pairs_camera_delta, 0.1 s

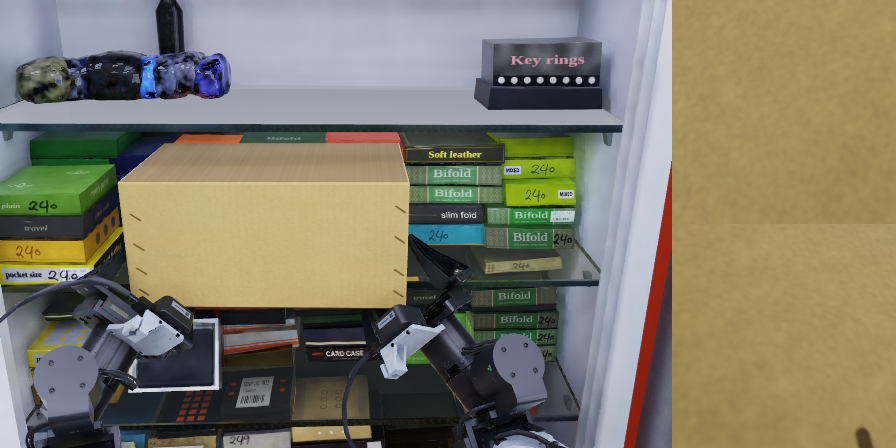R 62 55 808, -59 -76 26, 61 -64 -47, 93. L -212 60 803, 36 -76 54, 66 62 43, 93. Camera 799, 0 -94 -34

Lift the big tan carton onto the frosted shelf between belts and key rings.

R: position x=+1 y=-2 z=-16 rotation rx=+3.2 ry=-0.7 rz=-1.4 grip=-1 | L: position x=+13 y=-7 z=-26 rotation rx=+5.1 ry=-2.0 rz=+2.6 grip=-1
